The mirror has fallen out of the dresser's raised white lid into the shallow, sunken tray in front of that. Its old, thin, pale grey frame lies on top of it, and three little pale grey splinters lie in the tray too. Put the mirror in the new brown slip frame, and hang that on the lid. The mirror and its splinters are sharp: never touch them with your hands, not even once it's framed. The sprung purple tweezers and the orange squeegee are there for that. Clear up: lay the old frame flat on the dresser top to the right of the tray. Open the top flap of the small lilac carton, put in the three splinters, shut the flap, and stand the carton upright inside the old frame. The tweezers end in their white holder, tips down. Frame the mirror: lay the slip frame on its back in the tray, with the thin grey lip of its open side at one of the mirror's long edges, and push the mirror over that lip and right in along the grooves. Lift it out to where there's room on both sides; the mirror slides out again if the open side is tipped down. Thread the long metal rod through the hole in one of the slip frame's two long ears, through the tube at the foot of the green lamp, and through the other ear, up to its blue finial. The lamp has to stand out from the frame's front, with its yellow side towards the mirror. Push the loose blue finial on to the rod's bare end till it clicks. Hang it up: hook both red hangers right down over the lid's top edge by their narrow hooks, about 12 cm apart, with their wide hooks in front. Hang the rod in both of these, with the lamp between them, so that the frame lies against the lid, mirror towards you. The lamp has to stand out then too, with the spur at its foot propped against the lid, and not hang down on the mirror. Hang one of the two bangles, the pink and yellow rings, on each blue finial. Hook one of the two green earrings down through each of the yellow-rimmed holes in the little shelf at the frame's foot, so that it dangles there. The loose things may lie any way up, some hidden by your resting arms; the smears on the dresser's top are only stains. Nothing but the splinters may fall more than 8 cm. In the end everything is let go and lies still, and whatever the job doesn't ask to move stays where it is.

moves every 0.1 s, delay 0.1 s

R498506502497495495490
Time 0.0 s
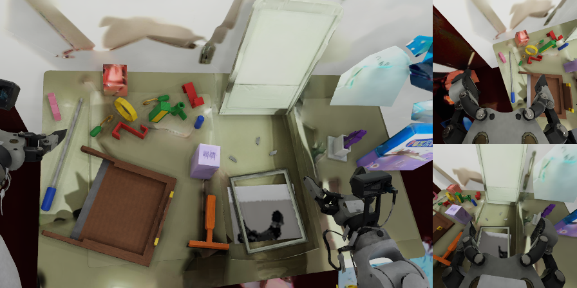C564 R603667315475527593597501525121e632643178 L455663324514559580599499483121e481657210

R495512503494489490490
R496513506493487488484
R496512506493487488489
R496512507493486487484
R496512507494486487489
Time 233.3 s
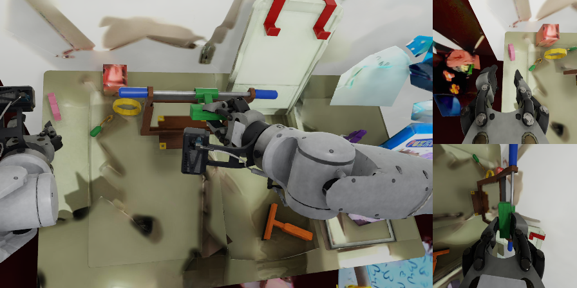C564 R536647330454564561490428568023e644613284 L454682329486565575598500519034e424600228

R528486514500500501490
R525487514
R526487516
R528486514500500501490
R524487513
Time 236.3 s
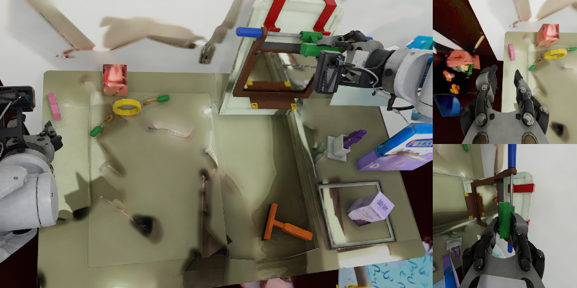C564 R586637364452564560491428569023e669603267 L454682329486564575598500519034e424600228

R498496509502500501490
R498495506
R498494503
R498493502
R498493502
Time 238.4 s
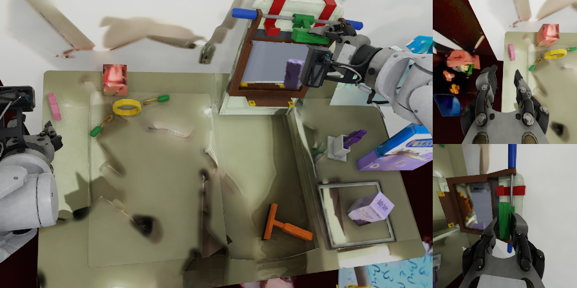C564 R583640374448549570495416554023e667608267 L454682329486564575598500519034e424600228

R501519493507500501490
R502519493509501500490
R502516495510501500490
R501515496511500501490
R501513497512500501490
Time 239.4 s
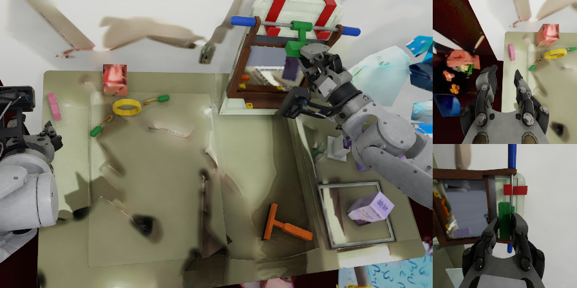C564 R583648372447511584500401513023e667616262 L454682329486564575598500519034e424600228

R500511498506500501490
R499508498
R500503499
hold
hold
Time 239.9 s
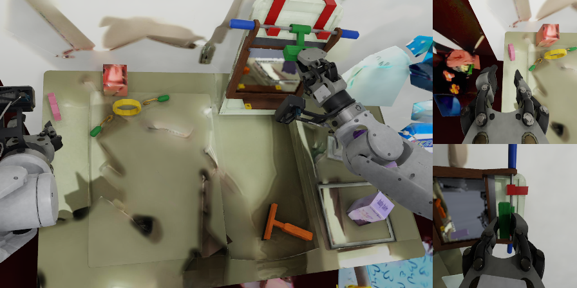C564 R583651372447506584501400508023e666620262 L454682329486564575598500519034e424600230

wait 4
R500500500500500500518 L504506509496496499500
R500500500500500500518 L507513517492493498500
R507500487500500500516 L510511521492493497500
R515500474 L507509519493493498500
R518503471 L506508516494494498500
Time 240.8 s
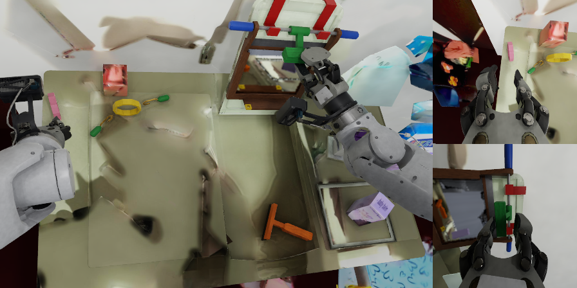C564 R585649368446505584502400507040e668619259 L457688335481573565596500529034e428603238

R512509469499501501500 L507508515494494498500
R505513466499502504500 L505509515493494498500
R501517465498501504500 L506508515494495498500
R496520467498502505495 L502503510497497499500
R491522469499502506495 L501500504
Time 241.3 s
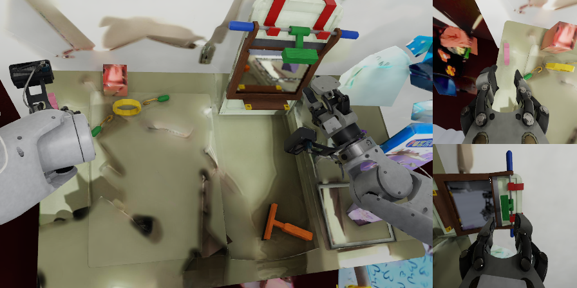C564 R589653353450501586509401506039e673618252 L460692342478580556593500536034e433606247

R485525467498502507500
R489518477498501505500
R488518477498500505500
R488518474500502506500
R485525467498502507500e491524488
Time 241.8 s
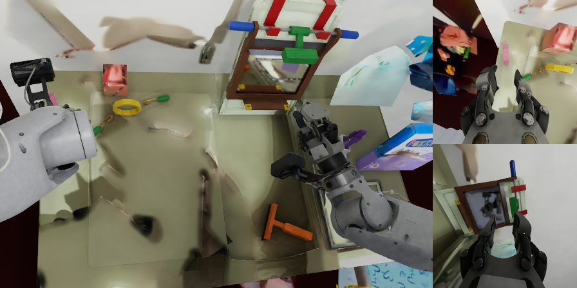C564 R584661341453496588520402506036e671623249 L460692342478580556593500537034e434606248

R488519477498501505500e494519488
R491518478498502505494 Le501494504
R490518474499502506494 Le501494504
R486523469498502507500
R489519478498501505500e490520486
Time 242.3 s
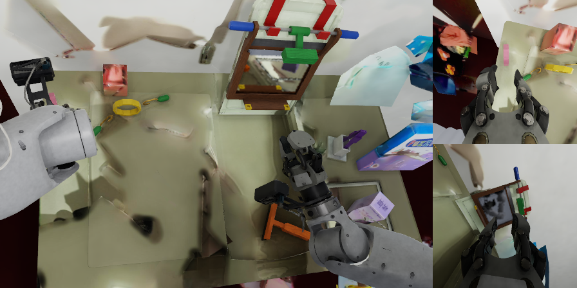C564 R579669329457492590531405506031e667632245 L460691342478580556593500537034e434605249

R491515482499501504500e491518484
R494513484499502504500
R493514483498501504500
R494510486499501503500
R495509489e493511485
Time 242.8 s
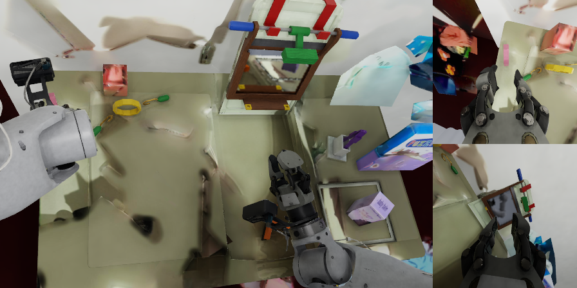C564 R576674322460489591537407506031e664639239 L460691342478580556593500537034e434605249

R495508491499500502500e494511483 Le501494504
R498507492 Le501493504
R498507492499501501500
R497505493500501501500
R497505493
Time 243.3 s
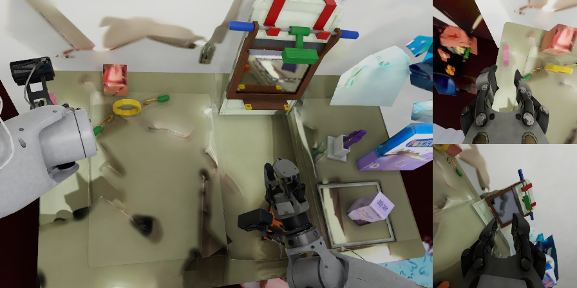C564 R575676318461489591540408506031e661642234 L460691342478580556593500537034e434603250

R497504495e495507485
R499503497e496506486
R501503498
R500503498
R499502499
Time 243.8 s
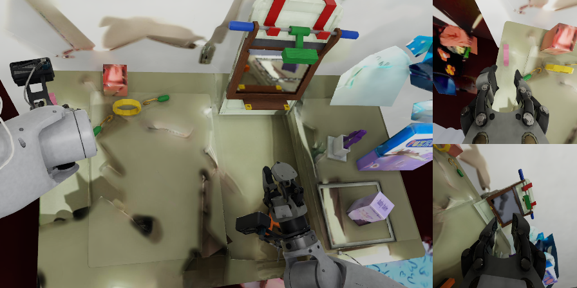C564 R575677317462489592540409505031e660644231 L460691342478580556593500537034e435603250

R499501499
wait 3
L498509507
L496516512
L495515509
L496513506
L497511507
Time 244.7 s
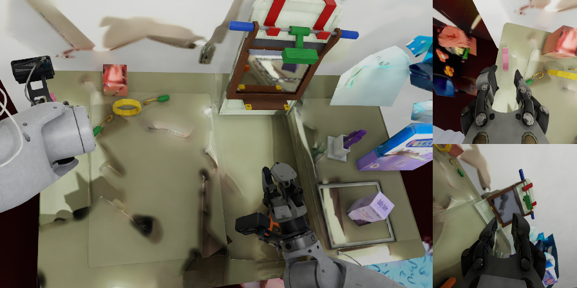C564 R574678317461489592540408506031e660644231 L458696346478580556593499537034e437605253

L497511506499500501500
L497508504
L498507502
L498507502
L498508503
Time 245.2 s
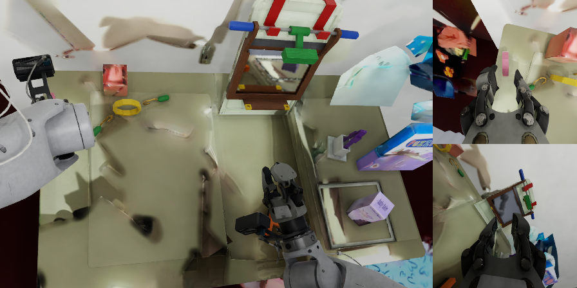C564 R574678317461489592540408506031e660644231 L457700349478580555593500537034e439607255

L498508503
L498507502
L498505501
L499503500500500501467
L500502499500500501467
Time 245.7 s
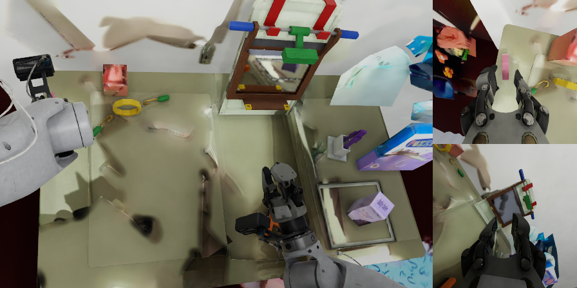C564 R574678317461489592540408506031e660644231 L457702350478580556593500537022e441608256

L500502498500500500479
L500501498500500500487
L500501498499500500487e500496502
L500501499499500500487e500496502
hold
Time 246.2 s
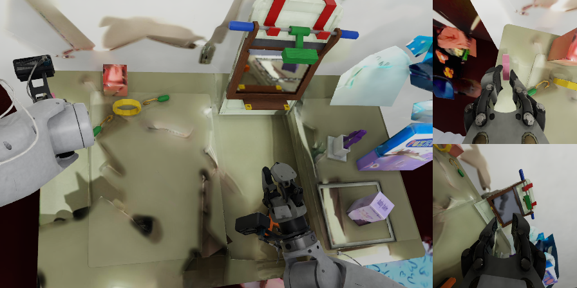C564 R574678317461489592540408506031e660644231 L457702350477580555593501537014e441608257

hold
hold
hold
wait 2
L504483498500501499490
L509465498499502497490
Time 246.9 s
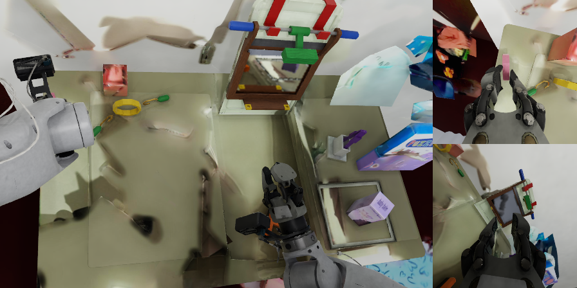C564 R574678317461489592540408506031e660644231 L458701349478581554593501536014e440606256

L520462501500503493490
L528470501500505491490
L533478497498506490490
L533479499499505489490
L535482499499505488490
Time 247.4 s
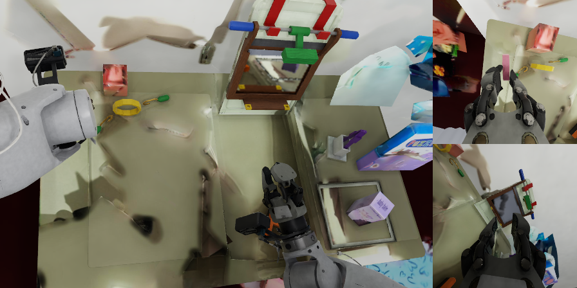C564 R574678317461489592540408506031e660644231 L471689347495585552595487529014e437601254

L533485498498505489490
L533487498498505489490
L535487498499506488490
L533489498499505489490e501507499
L533491497498505490490e502509500
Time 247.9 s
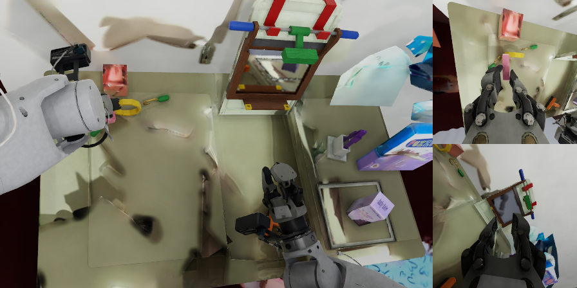C564 R574678317461489592540408506031e660644231 L488685345518586548593469521014e436600254

L536491497498506489490
L534491497498505489490
L532491498498504489490
L535491497498505488490
L533491497498505489490
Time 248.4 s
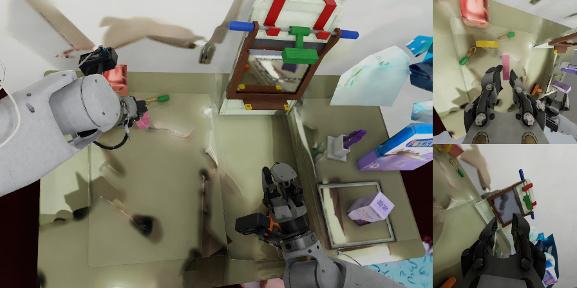C564 R574678317461489592540408506031e660644231 L506682342540582541586451514014e438604256

L532491497498505490490
L534491497498505489490
L533491497498505489490e509514503
L533492497498505489490e510516503
L535491498498505488490
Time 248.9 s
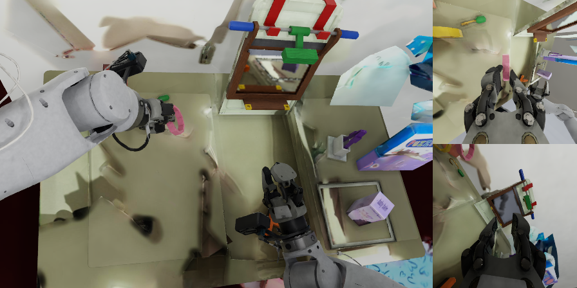C564 R574678317461489592540408506031e660644231 L522679340558575532577436509014e442608258

L533491497498505489490
L532491497498505489490
L534491497498505489490
L533492497498505490490
L533493497498505489490
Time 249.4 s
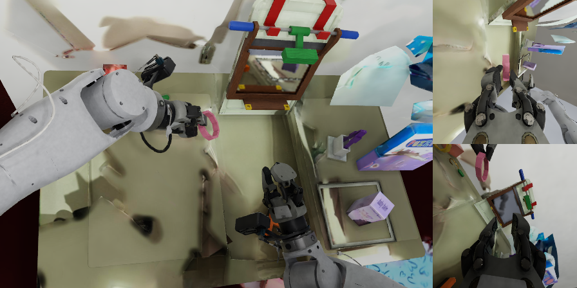C564 R574678317461489592540408506031e660644231 L540676337575563523563423505014e449614261

L533493497497505489490e519517505
L531495497497504490490e519517504
L519495500499502493490
L514497500499502495490
L515496501499502495490
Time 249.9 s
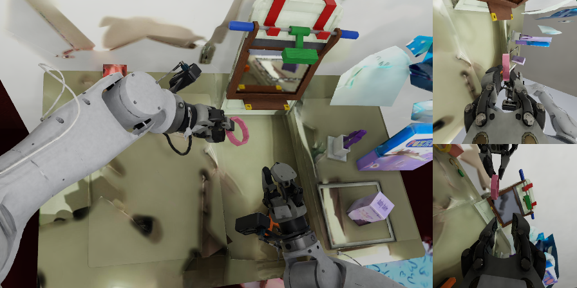C564 R574678317461489592540408506031e660644231 L552674335584552515551414505014e456619264

L516496500499502495490
L512497500500501496490
L509497501500501496490
L509497501500501497490
L507497501500501497490
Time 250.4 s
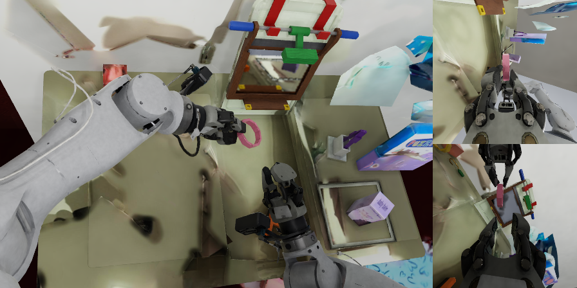C564 R574678317461489592540408506031e660644231 L559674335588546511546411504014e460621265

L507496501
L507497501500500498490
L507497502500500498490
L503498502
L500497502
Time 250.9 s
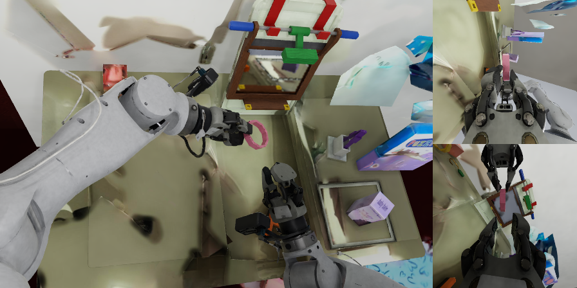C564 R574678317461489592540408506031e660644231 L562674334590543510543410504014e463622266

L500497502
L500497503
L500497503
L500498502
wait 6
R495500509501501503500
R490500517503503504500
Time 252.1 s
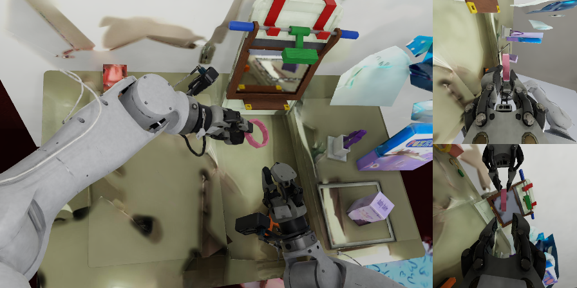C564 R574678318462488592541409506031e659645231 L562673335590543510542409504014e463622266

R491499515503503503500
R492498513502502502500e484512493
R494498513e486511491
R496500512500502502500
R498500509
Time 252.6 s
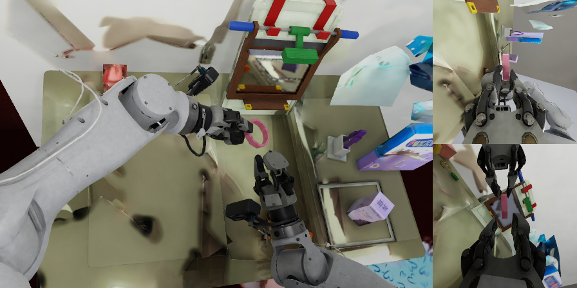C564 R570677324465484592544410501031e652650230 L562673335590543510542410504014e463622266

R497499508
R497498509e491506493
R497498509e489507491
R500500507
R499500506
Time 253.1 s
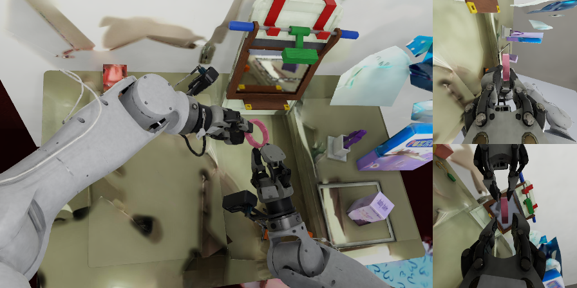C564 R569676328465484592544410501031e649653229 L562673335590543510542410504014e463622266

R499500505500500501470
R499499503501500501470e495503497
R500499502500501500482e496503496
R500500500500501500488
R500500500500500500488
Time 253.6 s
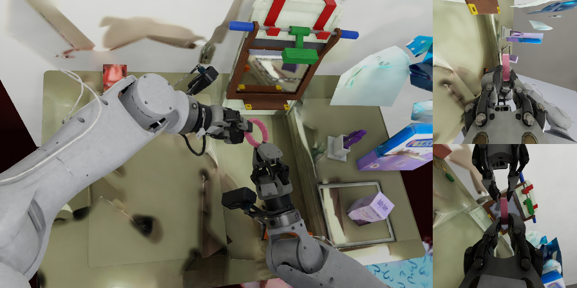C564 R568676329465484592544410501014e648653228 L562673335590543510543410504014e463622266

R500500500500500500488
hold
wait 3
L500500499500501500516
L500500499500501500516
L500500500500500500514
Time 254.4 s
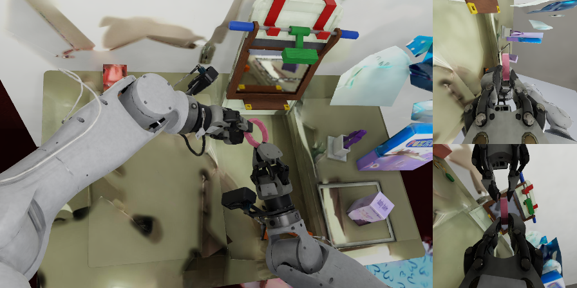C564 R568676329465484592544410501014e648653228 L562673334590542509542409504026e463622266

L499500502
hold
hold
hold
L485494499
L472488498
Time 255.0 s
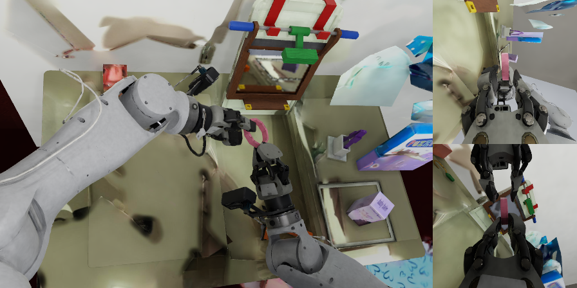C564 R568676329465484592544410501014e648653228 L561673334590542509542409504029e461621265

L472487500
R511492507494503505490e503499491 L472494502503498506500
R522485513489505510490e509495488 L468500502505497512500
R527478515488507512490 L469506505507497516512
R528479515487506511490 L477510505508497516512
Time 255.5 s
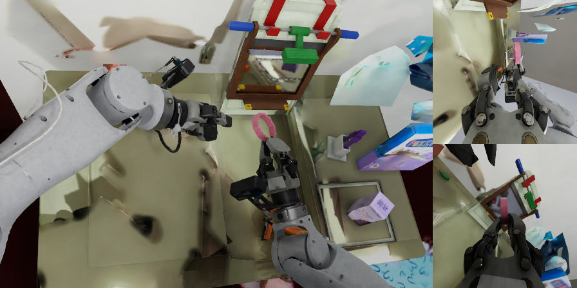C564 R575672334473493596554417509014e650652226 L544671335582555516555417502032e451617261

R527477515487506511490 L482512505508497516514e491495495
R528476515488506510490 L480513505508497517507e493497496
R526477514488506511490 L482511506508496516510
R527477515487506511490 L482511506508496516507
R527476516488506511490 L482512505508497516511
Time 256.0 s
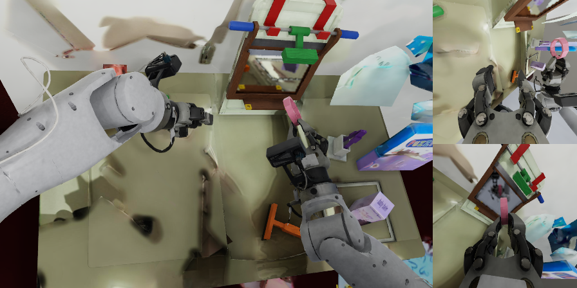C564 R588664341483515597572434522014e657647227 L534677339561574530578437496051e447613260

R527474517489506510490 L481512505507497517507
R527475517488506510490 L481513505507497517510
R527474517488506511490e501498510 L482512506508497516507
R527473517489507511490e498500512 L483513505508497516511
R527473517489507511490 L483512505507497516507
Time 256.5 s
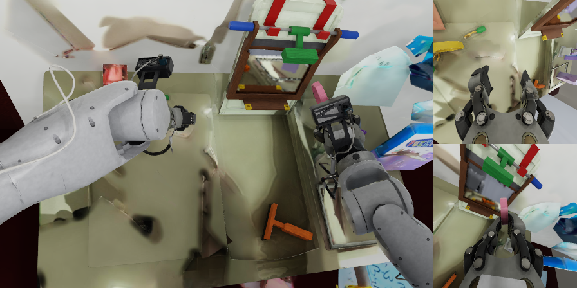C564 R602655349490536593585455527013e659645232 L523684342533583544593464496066e447611261

R527473518489507511490 L484512505507497517511
R528472519489507511490 L483512505508497517507
R528473519488507511490 L484513504507498516508e509506505
R528473519489507511490 L483514505507497516500
R528473519489507511490 L483515504507496516500
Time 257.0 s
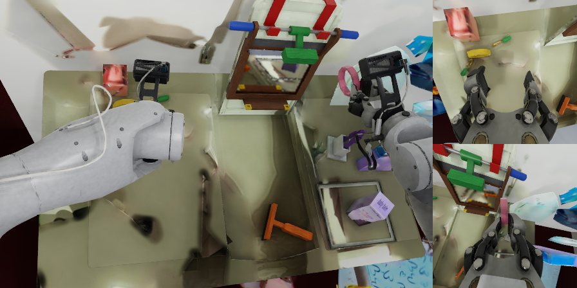C564 R615645356491556582595479525013e658642243 L512689345504582557600494501079e451612264

R528474518488507511490 L483515504507497517500
R527474522489507511490 L482515506506500515500
R516482516495504507490e508479522 L491510504503501507500
R505491508499502502490e510485507 L496503502
R503499501
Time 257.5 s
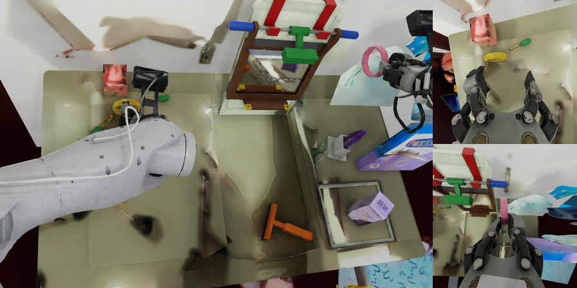C564 R623637363489567574598496519013e658637255 L506694347488577563599513503080e455614266

R502499501
R502499501
R502499501
hold
hold
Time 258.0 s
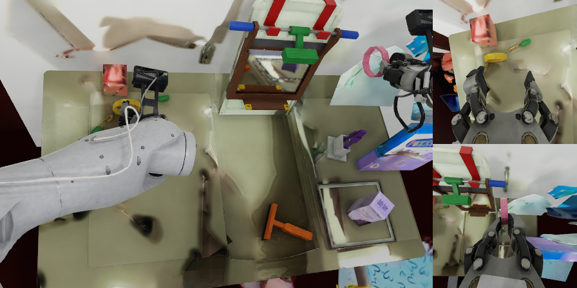C564 R624637363489567574598496518013e658635257 L506694347488577563599513503080e455614266

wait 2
R503498512498501501490 L498503502501499503500
R505496524495503502490 L494506504502498505500
R505494531494505503490 L491508506502500505500
R500494520497503502490e502480519 L494504503502497505500
R500494519497502502490e503477518 L495504503502496506500
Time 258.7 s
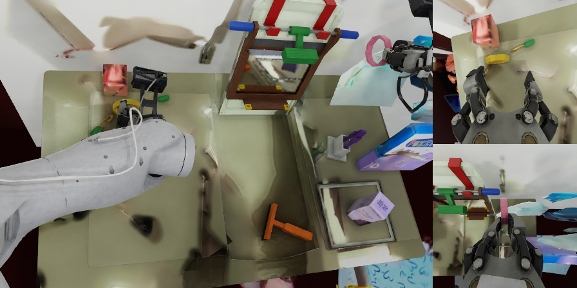C564 R625636372490571569599500514013e655631266 L504697349485575564598517503080e458612269

R506498524495503500490 L494505504503495507500e537451536
R505498530495503501490 L492506504504495509500e543450537
R497505527497501501490 L485503509506495512500e543458532
R496511524e492489513 L475502514507495514500e538473522
R495517517e498493506 L479503515505497511500e527490511
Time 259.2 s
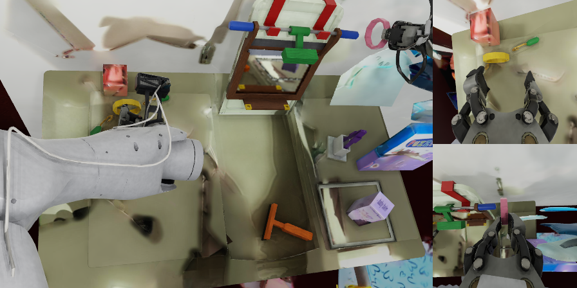C564 R627638385493575566599501511013e652624274 L502701350473570566596526511080e468604276

R499517510 L488506511503499507500
R500511504 L493505506501499503500
R497506501 L495507505
R496503500 L496507507e513498504
R497502500 L495507507e515497504
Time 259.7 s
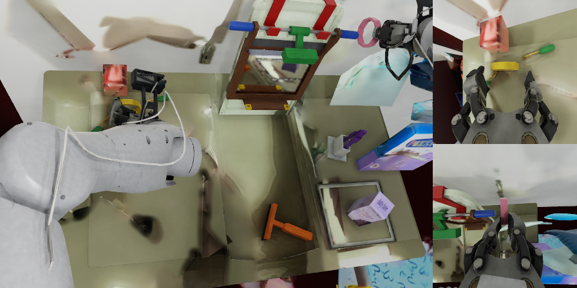C564 R627642387493575565599500510013e651622275 L499704354469568566594530513080e475603279

R498502500e506494499 L496502506
R497501500e507493499 L495501506
R503499500 L497503505
L497505505e511499502
L497506504e513498502
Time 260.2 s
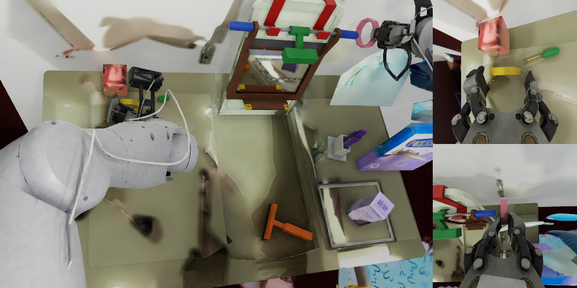C564 R626642387493575565599500511013e652621275 L498706356469568566594531512080e479603280

L496503506
L496500505
Re505495499 L498500501
Re504496499
hold
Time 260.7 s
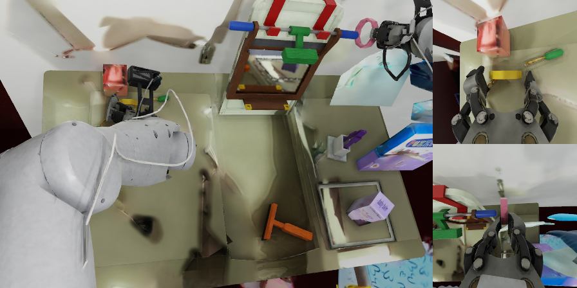C564 R626642387493575565599501511013e653620275 L497707358469567567594531512080e482603280

hold
hold
hold
hold
hold
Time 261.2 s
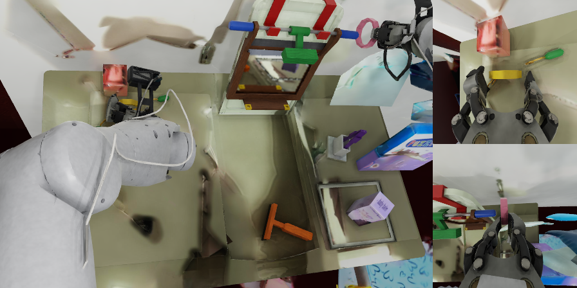C564 R626642387493576565599500511013e653620275 L497707358469567567594531512080e482603280

hold
hold
R492502498504501501490 L499500500500500501460
R483504496508501501490 L499500500500500501460
R479508493509499500490 L500500501501500500460
R482508493508499500490 L500500501501500500460
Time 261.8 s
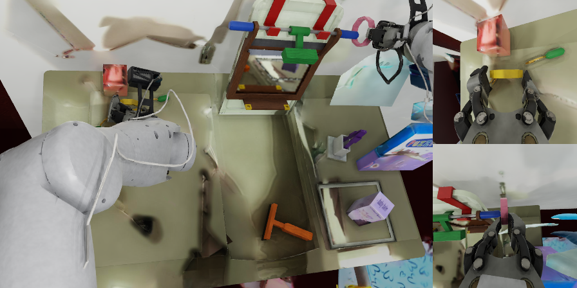C564 R621642387492569572600501510013e654623272 L497707358468567567594532512068e483603280

R488506494506499500490 L500500500500500500460e508494502
R491507495506499500490 L500500500500500500460e510493503
R494507497506500500490
R495509496505500500490
R497506497504500500490
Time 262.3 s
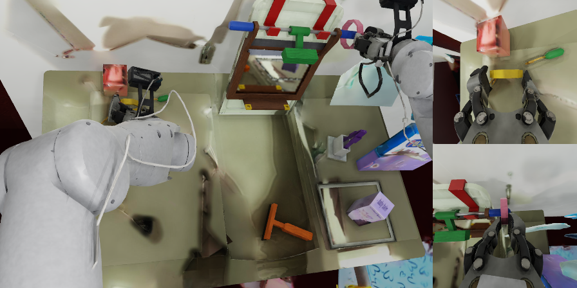C564 R617645385491560579599501510013e656628267 L497707358468567567594532512068e485601281

R498506498504500500490
R499507499505500500490 Le510493502
R499509498505500500490 Le511493502
R499507497503500500490
R499504498
